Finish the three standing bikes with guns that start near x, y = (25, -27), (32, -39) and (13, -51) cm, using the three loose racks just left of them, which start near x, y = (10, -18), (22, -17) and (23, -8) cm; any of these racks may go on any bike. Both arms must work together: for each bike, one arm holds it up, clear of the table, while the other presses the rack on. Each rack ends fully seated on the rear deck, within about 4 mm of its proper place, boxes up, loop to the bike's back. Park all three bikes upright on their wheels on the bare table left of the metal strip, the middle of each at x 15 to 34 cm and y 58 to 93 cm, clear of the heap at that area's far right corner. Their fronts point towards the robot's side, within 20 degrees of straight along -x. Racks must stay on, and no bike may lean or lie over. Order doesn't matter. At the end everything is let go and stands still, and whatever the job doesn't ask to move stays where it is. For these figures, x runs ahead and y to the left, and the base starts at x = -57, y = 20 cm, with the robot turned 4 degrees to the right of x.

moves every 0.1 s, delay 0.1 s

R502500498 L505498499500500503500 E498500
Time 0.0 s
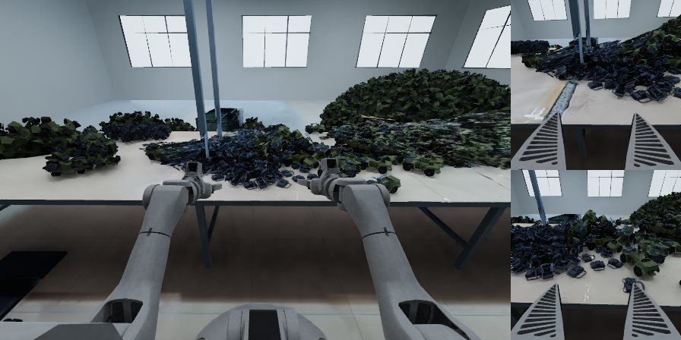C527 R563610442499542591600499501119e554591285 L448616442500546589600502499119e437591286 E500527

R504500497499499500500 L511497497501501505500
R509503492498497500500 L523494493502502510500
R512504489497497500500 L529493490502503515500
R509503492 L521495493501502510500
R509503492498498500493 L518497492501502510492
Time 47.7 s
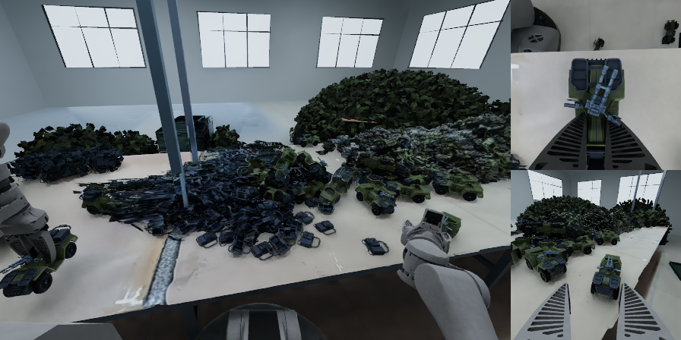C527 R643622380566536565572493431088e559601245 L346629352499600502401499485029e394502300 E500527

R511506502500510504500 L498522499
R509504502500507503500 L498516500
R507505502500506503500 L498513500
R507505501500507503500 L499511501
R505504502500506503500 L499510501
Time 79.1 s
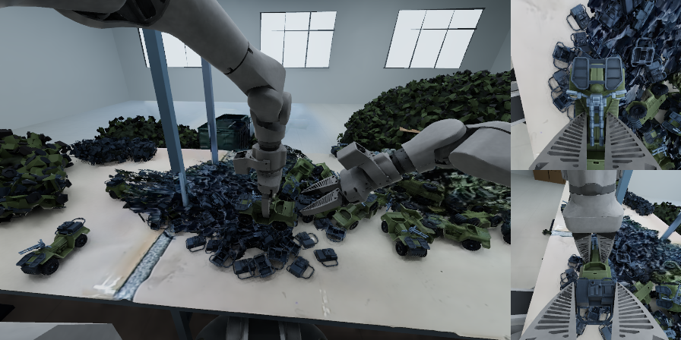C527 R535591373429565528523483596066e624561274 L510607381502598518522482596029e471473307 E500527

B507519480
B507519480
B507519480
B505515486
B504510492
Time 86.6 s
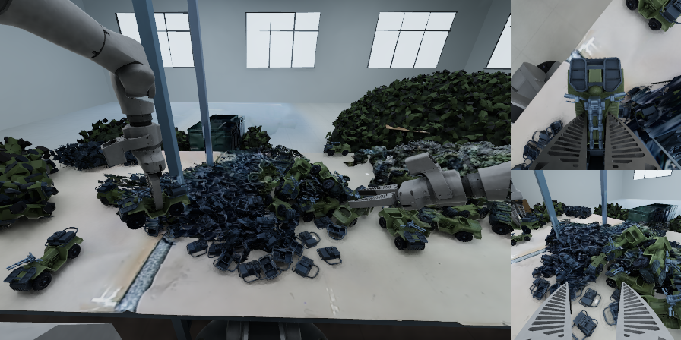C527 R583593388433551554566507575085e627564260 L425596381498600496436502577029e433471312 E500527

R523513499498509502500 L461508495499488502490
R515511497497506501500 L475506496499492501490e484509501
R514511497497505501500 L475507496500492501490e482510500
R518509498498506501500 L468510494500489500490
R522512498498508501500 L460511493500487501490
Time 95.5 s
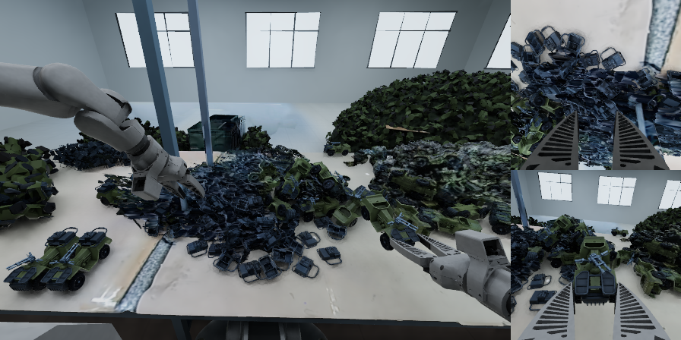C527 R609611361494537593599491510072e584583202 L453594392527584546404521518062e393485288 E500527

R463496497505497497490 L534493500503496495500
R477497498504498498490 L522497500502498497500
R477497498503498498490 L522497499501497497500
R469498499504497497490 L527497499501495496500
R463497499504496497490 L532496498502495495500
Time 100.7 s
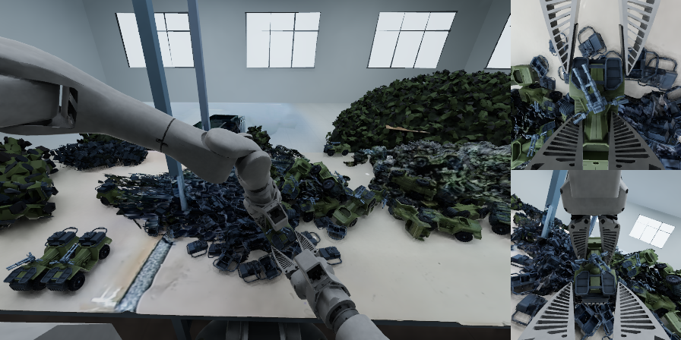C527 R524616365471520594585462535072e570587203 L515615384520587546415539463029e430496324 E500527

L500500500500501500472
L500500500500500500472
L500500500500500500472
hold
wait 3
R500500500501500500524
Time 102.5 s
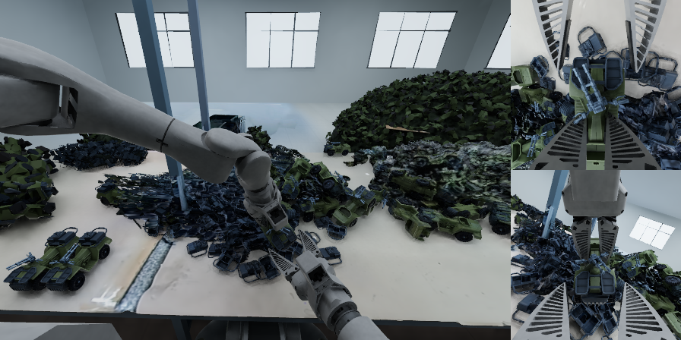C527 R526615363471520594586461534094e571585200 L515615384520587546415539464029e430496324 E500527

R508499475 L501496502
R514505481495503501500 L502492504504507502490
R524508483492507502500 L503487505507512504490
R531515492489508503500 L503486505508514504490
R533518503489508504500 L503487505508514504490
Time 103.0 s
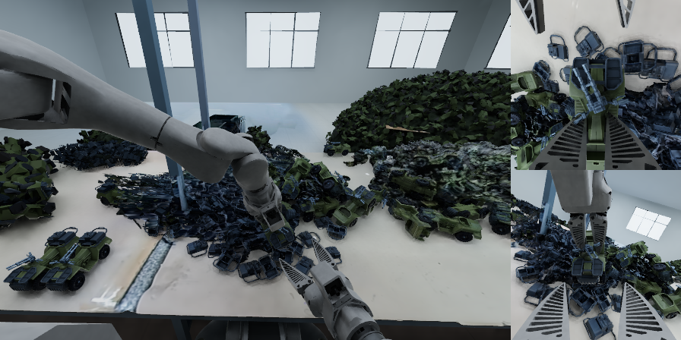C527 R535617354478528593589467531094e570578192 L516612385523584550410537479029e429493323 E500527

R525513506492506503500 L502490504506511503490
R524511510493505504496 L502492503506511503490
R528513515493506505500 L501494503507512503490
R526511515494505504500 L501494502506511503490e493498497
R525511516494505504500 L501494502506511503490
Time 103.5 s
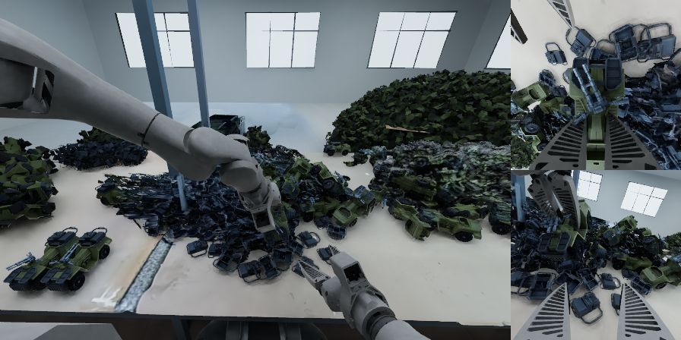C527 R548624359484539591594477526090e566583197 L517609387529580553406533502029e427489320 E500527

R527512518492505505500 L501495501506512504490
R523509517493505505500 L500496500506511503490
R522506518494505505500 L501495501506511503490
R522507517494504506500 L500495501506512504490
R520507516495504505500 L501495502506511504490
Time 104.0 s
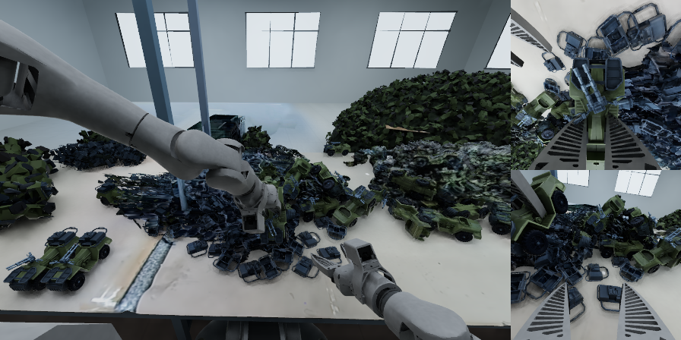C527 R560629367487548587597488521090e564590208 L517608386535576554407525525029e425488319 E500527

R511505510497502503500 L500496503504505502490
R508504508497502503500 L500496502503505501490
R510505507496502503500 L501496501504507502490
R510504508496502503500 L500496502504506502490
R508504507497502503500 L501496502503505502490
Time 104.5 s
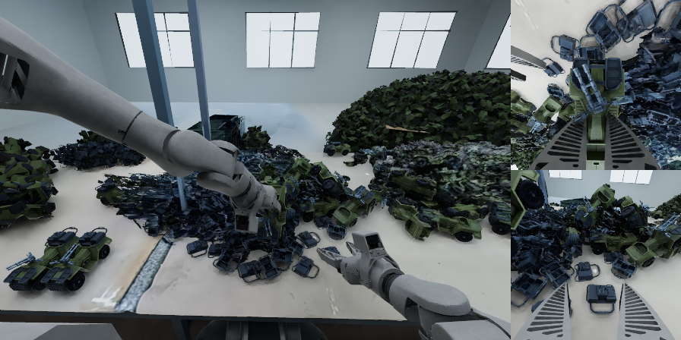C527 R566630372488552584598494518090e564595218 L517607387538574555409520536029e425486318 E500527

R506503505497502503500 L501497500502504501490
R505504504497501502500 L500497501503504501490
R503502502 L500497502
R503502502499501501500 L501497501501502501490
R504503502498501502500 L501497501502503501490
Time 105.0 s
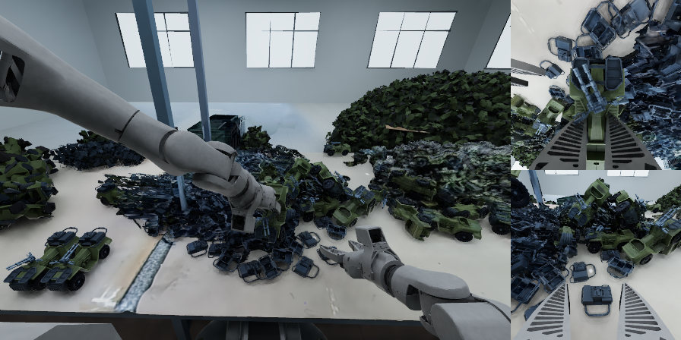C527 R568631374488554583599497516090e564597223 L517606386540573555411517542029e424485317 E500527

R505504503497501502500 L501497502503504501490
R504503503 L500498501502503501490
R502502501 L500498501
R500502499 L500498501
R500502499 L500498501
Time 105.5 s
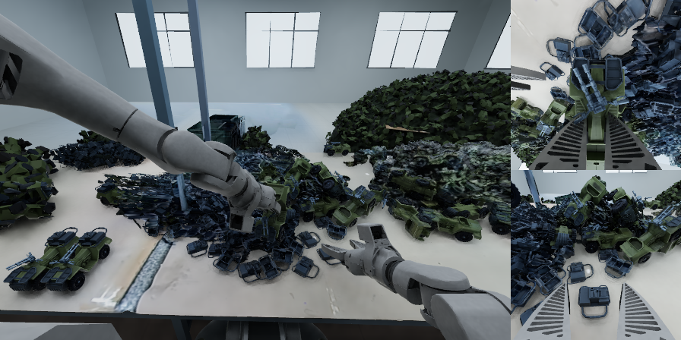C527 R570631375488556582599499515090e564598226 L518606387541573555412515545029e424484317 E500527

R500502499 L500498501
R500502499
R500502499
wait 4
R500505501 L500500501501502501490
R499509502500499500500 L500499501502504502490
R498517506501497501500 L500498503503508505490
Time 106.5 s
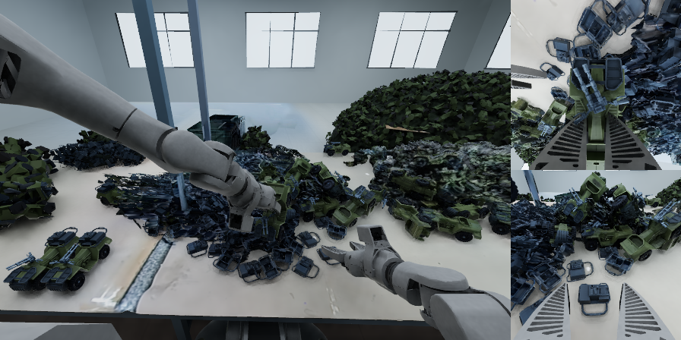C527 R570634375488557581599499515090e565598227 L518605387542572555413513548029e425483316 E500527

R497524508501496501500 L500497504505512508490
R499525510500497500500 L500496504505515509490
R498520512500497500500 L500496503505516509490
R495512515 L500497504504516510490
R495507515 L500497503503516510490
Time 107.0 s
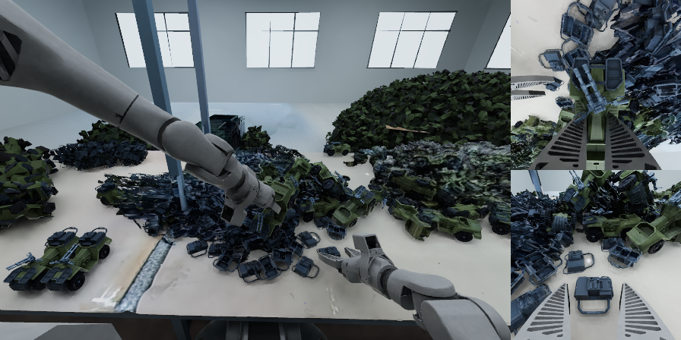C527 R569645380483557580598501520090e566599229 L518604387545575549428498569029e429478315 E500527

R496503512 L500497503503516510490
R498501509 L500498503502516510490
R499499506 L501498502501516511490
R500498504 L500498502501516511490
R500498503501500499460 L500499502501516511490
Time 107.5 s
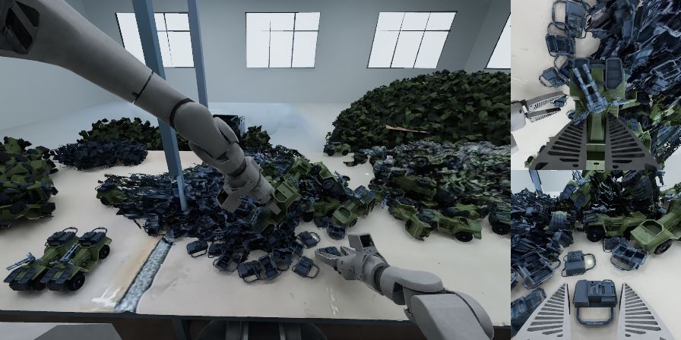C527 R568647383482557580598501521090e566599232 L519604387544582538452485587029e438473314 E500527

R500498502501500499460 L500499502501516511490
R499497501501500499460 L500500502501516511490
R500496501501500499460 L501500502501515511490
R500485501501500499460 L500501501501515511490
R500475500501499499460 L500501501501516511490e520500501
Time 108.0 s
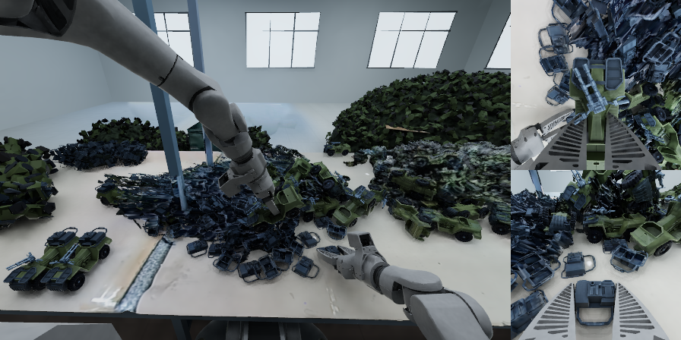C527 R568645383483556581598500521069e568599232 L519604387537589527482478596029e448470314 E500527

R500467499501496498490 L499501501501514510490
R499462499502493498490 L501502500501511508490
R498464499502493498490 L501503499501510507490
R497465497502490497490 L500503500502511507490
R494463495503487496490 L500504500502511508490
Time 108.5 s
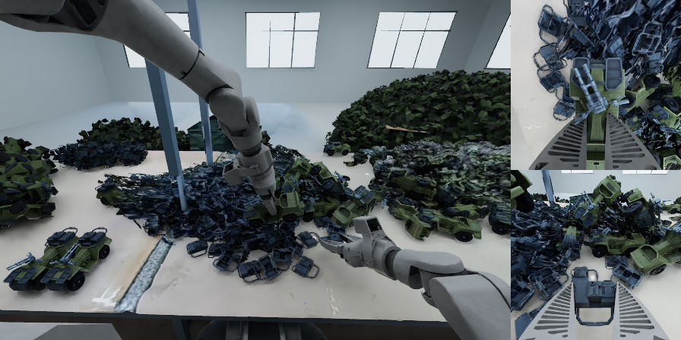C527 R567629382475555580595497532069e576599235 L518605387528593522506475597029e456470313 E500527

R496467496503488496490 L500503500502510507490
R493468495503488496490 L500502500503510507490
R491465493503487496490 L499503500504511508490
R491469494503488496490 L500502500503510507490
R489471494503488496490 L499503499504509506490
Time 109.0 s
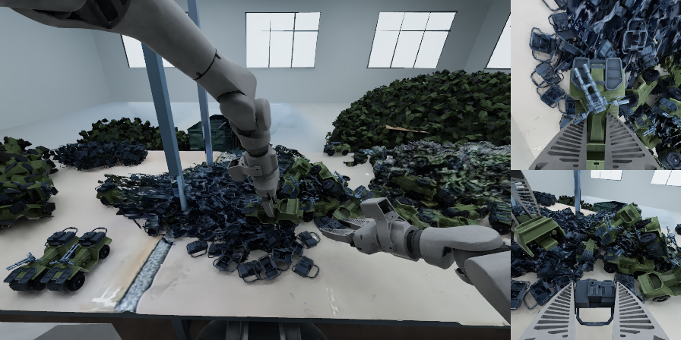C527 R563613379462554575585489551069e590595238 L517607386520595522526473593029e463470312 E500527

R485467493503486496490 L497504500505510507490
R487471494503488496490 L498504498504509506490
R485472494503488496490 L500503499503506504490
R479470492504485496490 L500502500503505503490
R484475495504488496490 L500501500502503502490
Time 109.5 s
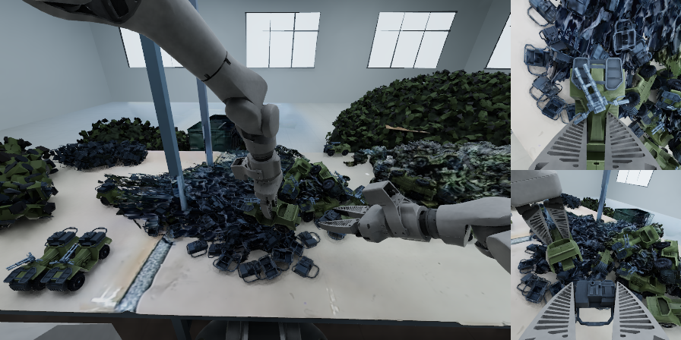C527 R555599374449554567571482568069e601591244 L516608386515595526540470587029e467469311 E500527

R481480495504488496490
R476482494503487496490
R479485495503489496490
R482490497503491497490
R481494497502491497490
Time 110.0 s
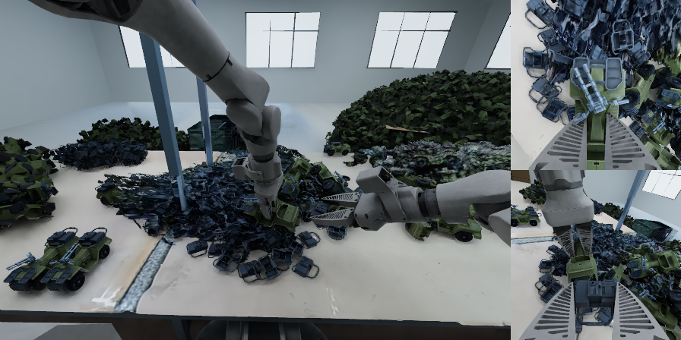C527 R546592372440554559556475579069e608586250 L516608386514595527541470586029e468469310 E500527

R483496498502492497490
R487496499502494498490
R489497499502495499490
R492497499501496499490
R492498499501497499490
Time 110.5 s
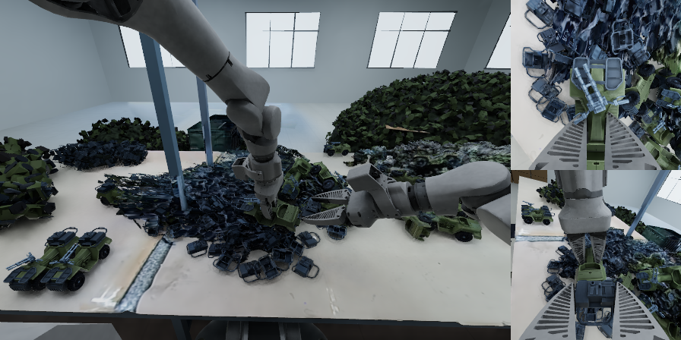C527 R540591371437555554547472584069e610585254 L516608386514595527541470586029e468469310 E500527

R492499499501497499490
R492499499501497499490
R492499500501497499490
R493499500
R496499500
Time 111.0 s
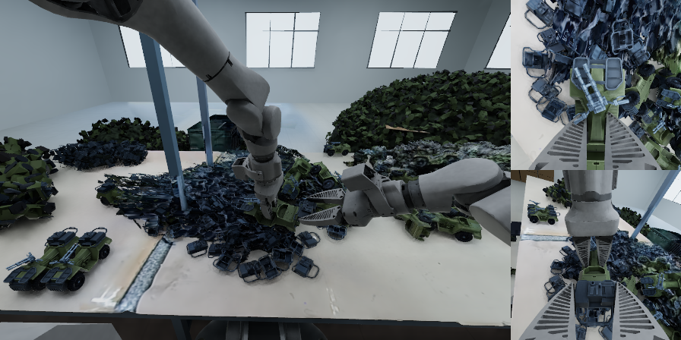C527 R537591370435556552543470585069e611584256 L516608386514595527541470586029e468469310 E500527

R498499500e504497500
Re504497499
hold
hold
hold
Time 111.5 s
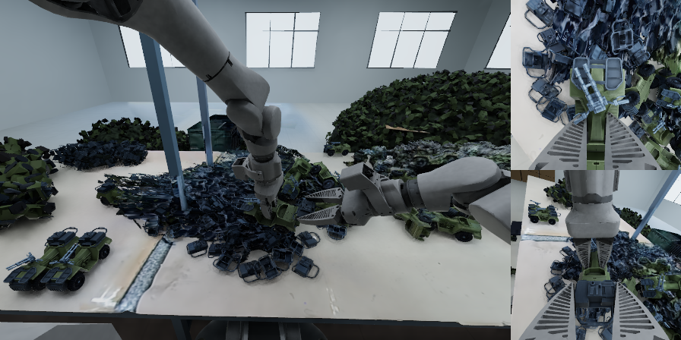C527 R537591370435556552543470585069e612583257 L516608386514595527541470586029e468469310 E500527

R496501501
R493502503
R487501509500500499490
R483502513
R484500516
R486500515501500499490
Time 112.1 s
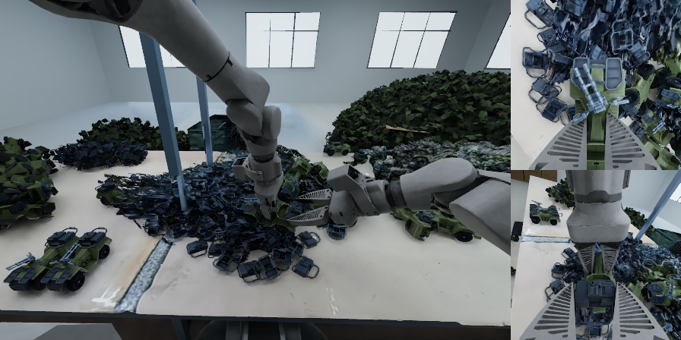C527 R529594373435556551541471586069e611583261 L516608386514595527541470586029e468469310 E500527

R491499512
R496500511
R497504509
R499503506
R501503505
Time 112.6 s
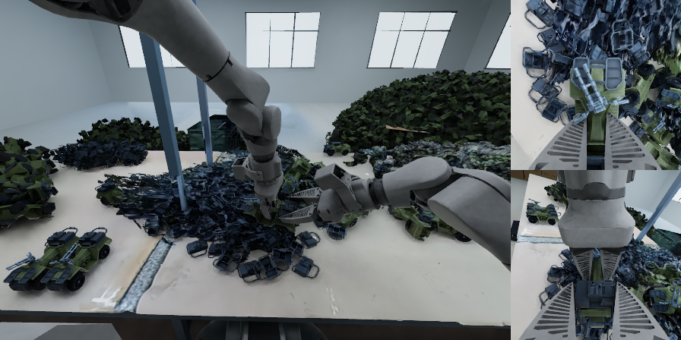C527 R525595377435557551541470586069e609584265 L516608386514595527541470586029e468469310 E500527

R501505504
R501505503
R501505502
R502507502
R502507502
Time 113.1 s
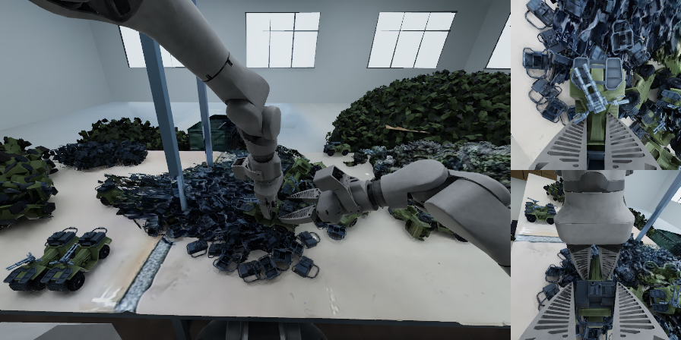C527 R525597378435556551541470586069e609584265 L515609386514595527541470586029e468469310 E500527

R502505502500499499490
R502505502499499499490
R503505501
R502503501 L502500499
R502503501 L502500499
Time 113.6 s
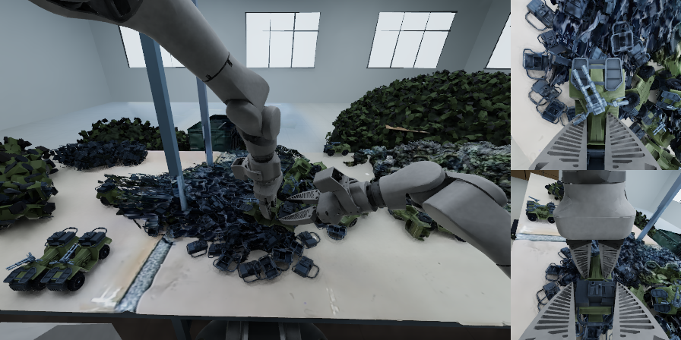C527 R525598378434556550540470587068e609584265 L515609386514595527541470586029e468469310 E500527

R502503501 L502500499
R502503500 L502500498
R502503500 L503500498
R502503501 L503500498
R502503500 L502500498
R502503500499500499519 L502500498
R502502501499500499519 L502500498
R502502501500501500518 L503500499
R503500501500501500505 L502500499
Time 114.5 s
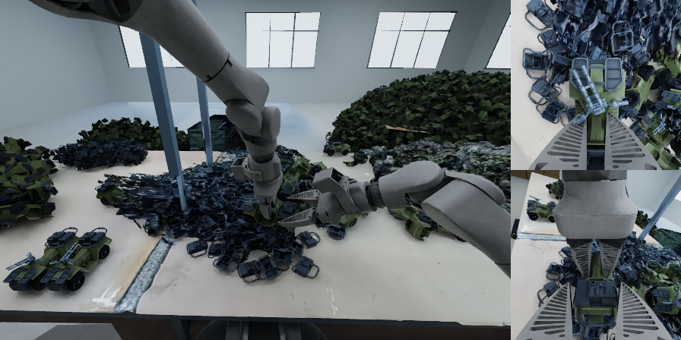C527 R526599378435557550540470587085e609584265 L515609386514595527541469586029e468469310 E500527

hold
hold
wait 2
R501498499
R509492494 L495497501498498498490
R516487487 L490495503497496497490
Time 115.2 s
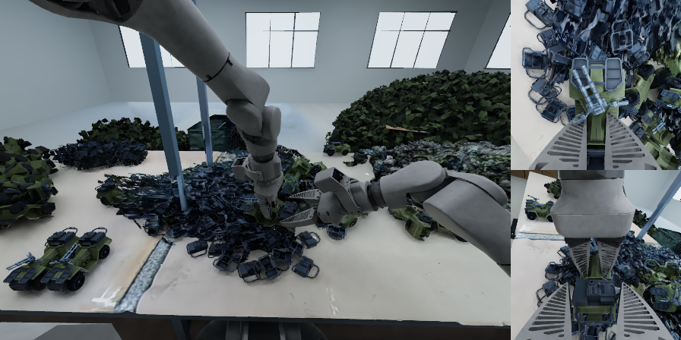C527 R528597378435557551540470586085e610583264 L516608385515595526541470586029e466469311 E500527

R519486481 L479491508495492496490
R520486478 L472488509494489496490
R516490481 L476489509495490496490
R509496486 L474489508495489496490
R507497489 L467489507493487496490
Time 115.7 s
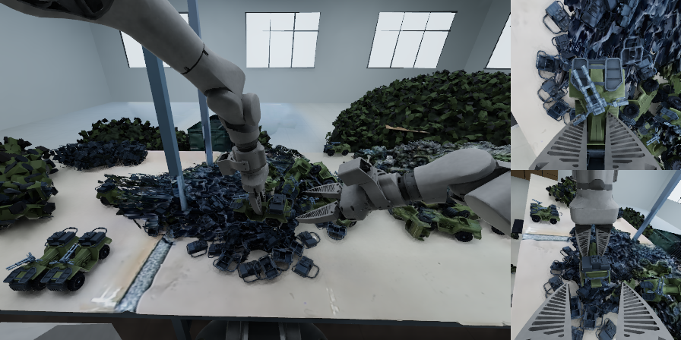C527 R537589371435557550540470586085e614581260 L505604388518597519525477594029e458468312 E500527

R505497492 L470490507494489498490
R501500494 L470492505495488499490
R499501497 L465493502494486499490
R498502498e505495498 L466494503495488499490
R498501498e506495498 L467495502496488500490
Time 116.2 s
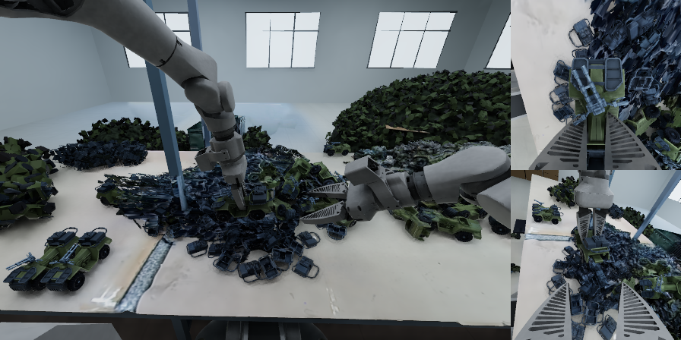C527 R538588369435557550540470587085e615580258 L490601389518598512504487599029e451468312 E500527

L463496499495486501490
L465496499495487501490
L465497499496488501490
L462499497495486501490
L464499496496487502490
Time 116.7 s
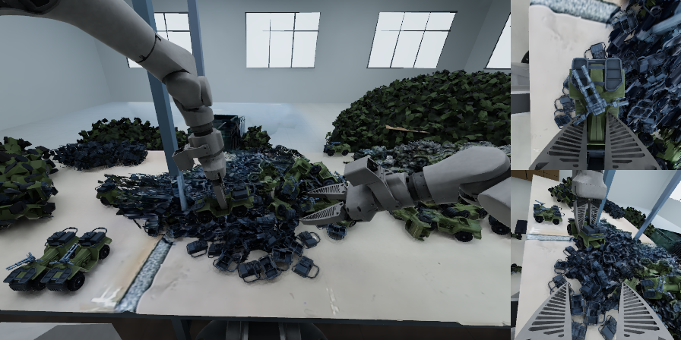C527 R538588369435557550540470587085e616579258 L474600387515599506483496598029e446468312 E500527

L465500496496487502490
L463501494496487502490
L463502494496487503490
L464502493496487503490e483503500
L463503492497486503490e481504500
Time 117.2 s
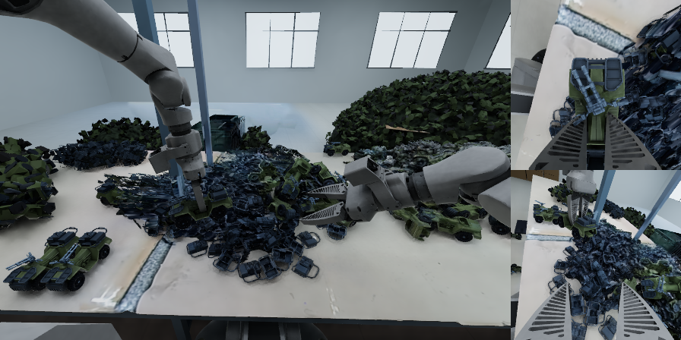C527 R538588369435557550540470587085e616579258 L457600385510599503462501593029e442469312 E500527

L464506491497486503490
L464507490497486503490
L463506491497486503490
L464506491497487503490
L465507491497487503490e480508501
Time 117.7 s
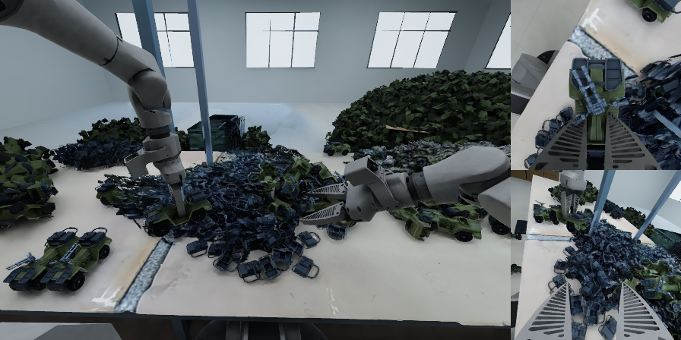C527 R538588369435557550540470587085e616579258 L440603380505600499442504581029e435471312 E500527

L463509490497486503490e477510500
Re504496498 L464510489498486503490
Re504496498 L465510489498486503490
L464510488498485503490
L467510489498486503490
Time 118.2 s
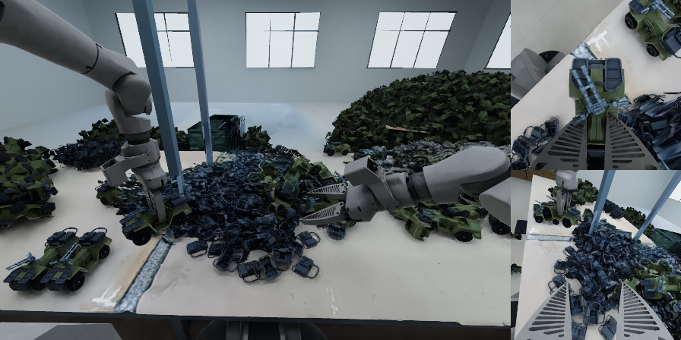C527 R538588369435557550540470587085e617578257 L424607376501600497424503565029e428474312 E500527

L467510489499486503490e479511498
L464512488499485503490e476512497
L468511487499486501490
L470511488499486501490
L466512489500483502490
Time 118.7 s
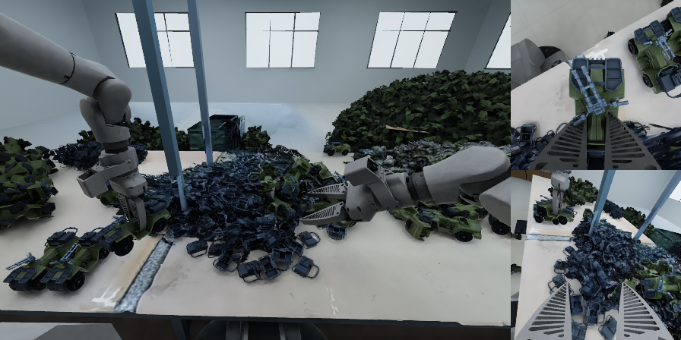C527 R538588369435557550540470587085e617578257 L410611372499600497411501546029e419479311 E500527

L472511490500487502490
L472512489500486501490
L468514489501483500490
L473511490500488500490
L477512491501488499490
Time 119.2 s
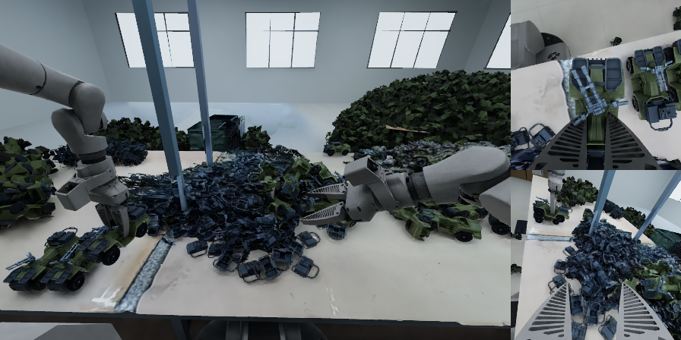C527 R538588369435557550540470587085e617578257 L397616369499600498403499523029e412483309 E500527

L474515492502484499490
L475525492501486500490
L483531494501492500490
L491537495500496500490e489523502
L496539495e492525505
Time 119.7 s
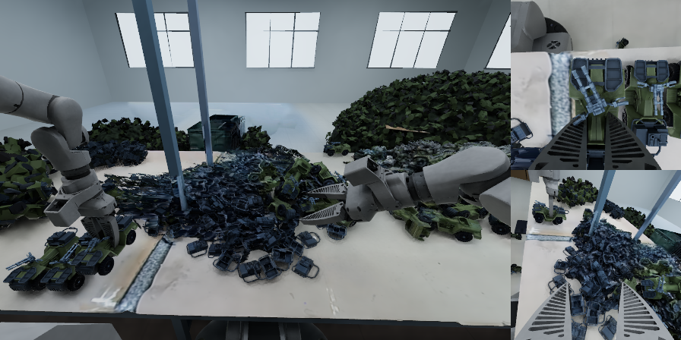C527 R538588369435557550540470587085e617578257 L389627368500600502400500506029e407490309 E500527

L497528493
L496521494
L498520499
L498519498
L499514498
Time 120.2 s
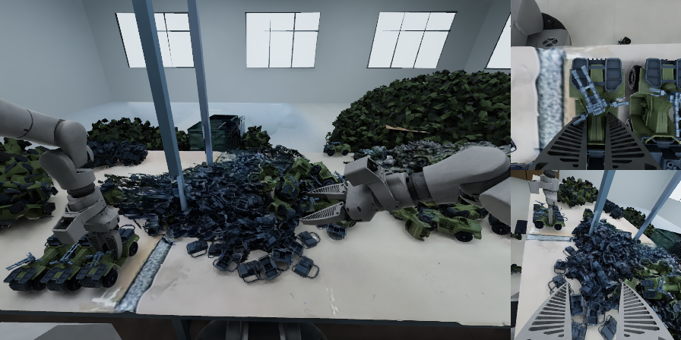C527 R538588369435557550540470587085e617578257 L388638367500600501400500505029e406497311 E500527

L500509499
L501507499
L501504499
L500502499
L499501499500500500532
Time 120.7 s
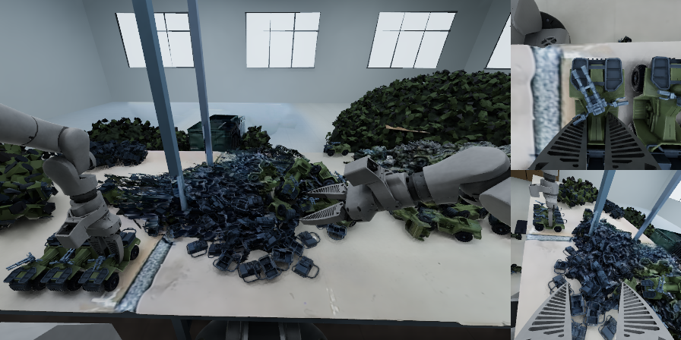C527 R538588369435557550540470587085e617578257 L388641367500600501400500505029e406499312 E500527

L499501499500500500532
L499501499500500500529
L499501499500500500506
hold
hold
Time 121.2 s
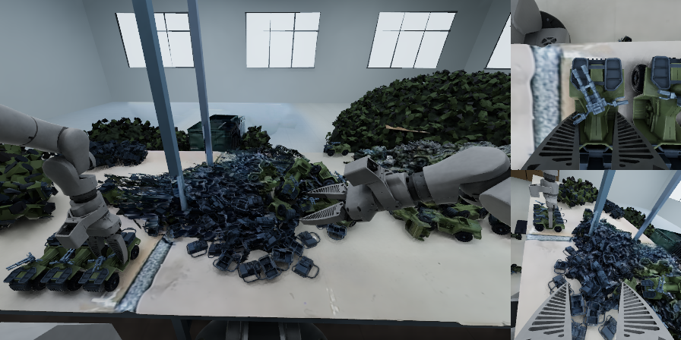C527 R538588369435557550540470587085e617578257 L388641367500600501400500505059e406499311 E500527

hold
L500499499
hold
L499485500
L499473501
L500467501
L500470501
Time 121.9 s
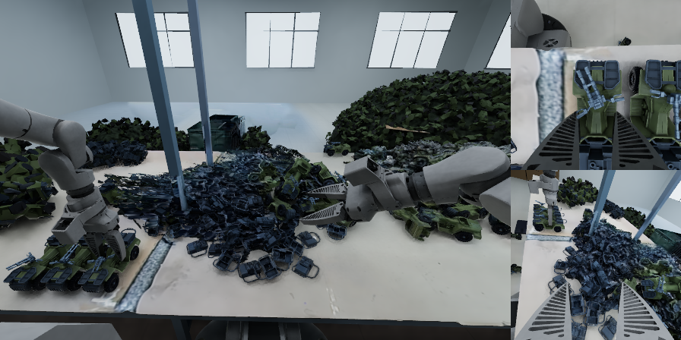C527 R538588369435557550540470587085e617578257 L388634366501600501400501505059e405495310 E500527

L499475501
L499480500
L500483500
L500487500
L500489500
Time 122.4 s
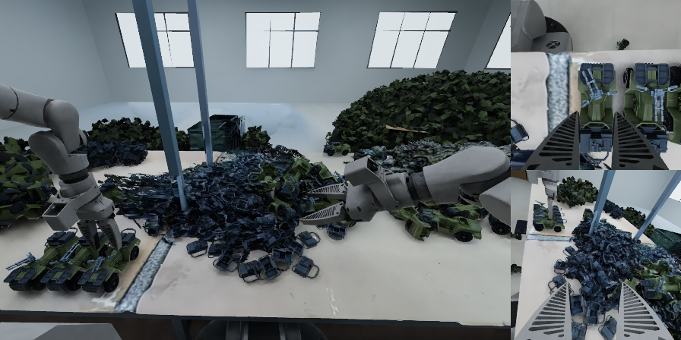C527 R538588369435557550540470587085e617578257 L388625367500600501400500505059e405490307 E500527

L500491499
L501492499
L501492499
L500492499
L500492500
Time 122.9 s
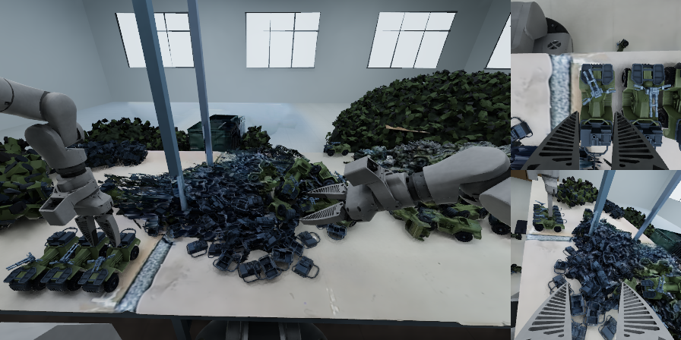C527 R538588369435557550540470587085e617578257 L388621367500600501400500505059e405488306 E500527

L500495500
L500497500
L500498500
L500498500
L500498500
L500498500
hold
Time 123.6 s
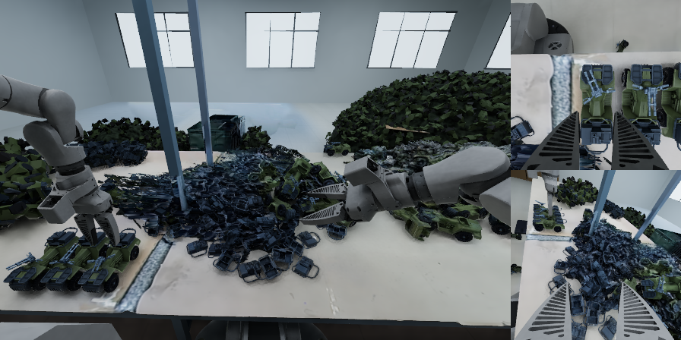C527 R538588369435557550540470587085e617578257 L388620367501600501400500505059e405487305 E500527

hold
hold
hold
hold
hold
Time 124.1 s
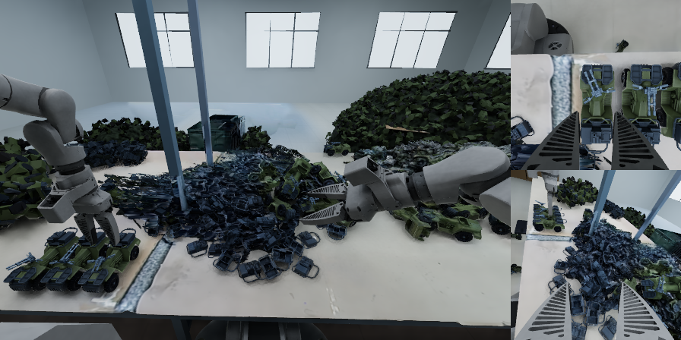C527 R538588369435557550540470587085e617578257 L388620367500600501400500505059e405487305 E500527

hold
hold
hold
hold
hold
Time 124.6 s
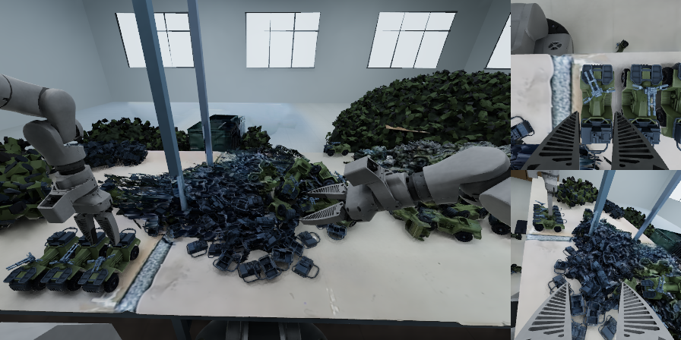C527 R538588369435557550540470587085e617578257 L388620367500600501400500505059e405487305 E500527

hold
hold
hold
